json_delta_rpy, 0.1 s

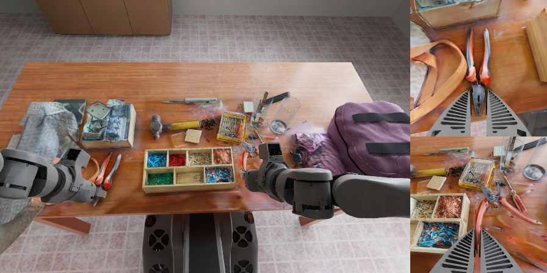R 458 -147 58, 46 13 -88, 5 -99 -12, 9. L 412 340 22, 18 -3 -98, -18 -98 0, 34. Camera 188 22 742, 52 -5 -85, -4 -100 3

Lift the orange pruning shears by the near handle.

{"right": {"position": {"x": 1.2, "y": 0.2, "z": 5.7}, "rotation": {"roll": 0.2, "pitch": 0.1, "yaw": 1.0}, "grip": 0.00}, "left": {"grip": 0.29}}
